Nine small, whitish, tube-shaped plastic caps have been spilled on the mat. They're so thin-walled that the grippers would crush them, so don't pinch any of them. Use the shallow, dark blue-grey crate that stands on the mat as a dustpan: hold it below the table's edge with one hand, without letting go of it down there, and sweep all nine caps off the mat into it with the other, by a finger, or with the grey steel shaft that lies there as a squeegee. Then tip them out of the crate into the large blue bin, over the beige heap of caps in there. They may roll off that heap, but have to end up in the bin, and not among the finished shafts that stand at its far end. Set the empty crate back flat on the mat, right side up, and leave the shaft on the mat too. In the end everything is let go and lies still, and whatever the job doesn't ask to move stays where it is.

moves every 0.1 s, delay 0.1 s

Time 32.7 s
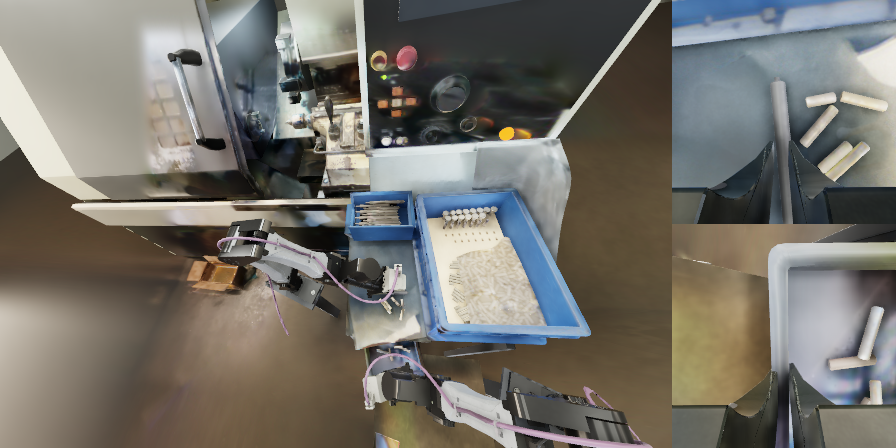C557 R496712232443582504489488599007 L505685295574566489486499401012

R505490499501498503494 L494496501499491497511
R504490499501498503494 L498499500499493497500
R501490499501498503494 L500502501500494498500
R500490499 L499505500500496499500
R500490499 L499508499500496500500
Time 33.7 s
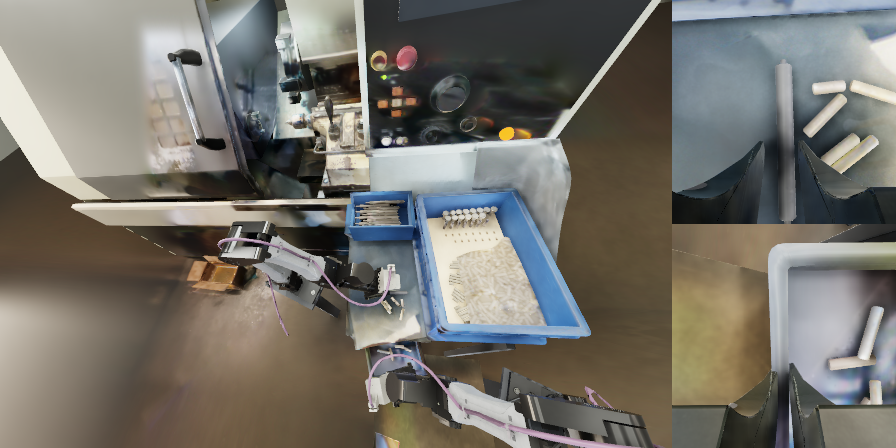C557 R497710232441581504488487598007 L503689296576564494493499400025

hold
hold
hold
hold
hold
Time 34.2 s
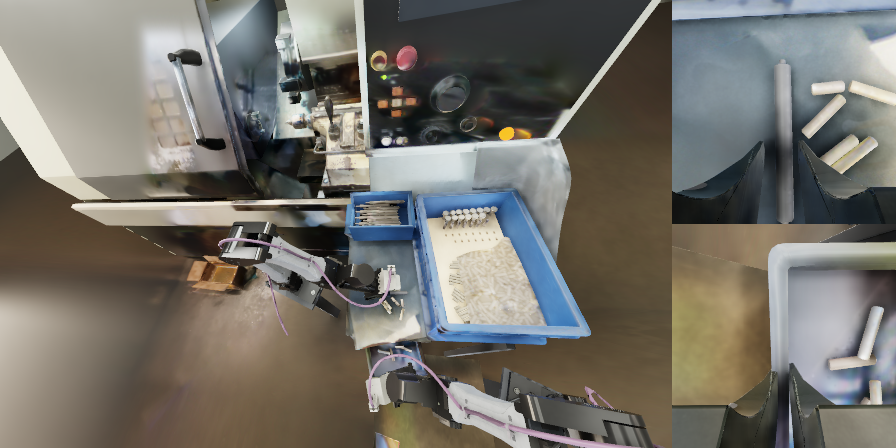C557 R497710232441581503487487598007 L503689295576564494494499400025

hold
hold
hold
L499502499500500501500
L498505498500500502500
L498504498500500502475
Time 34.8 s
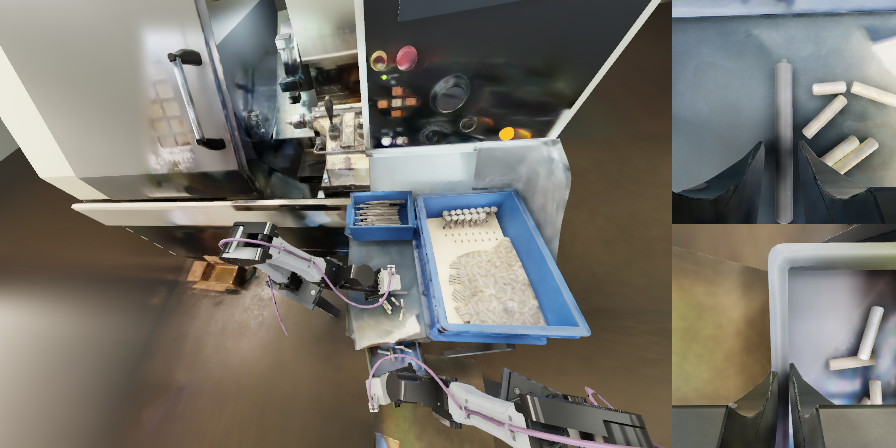C557 R497710232441581503487487598007 L503689295576564495495499400025

L499502499500500502475
L500500500500500501488
L500500499500500501488
L500500500500500501488
L503498500500501501490
L507495500500503501490
L509495500500505500490
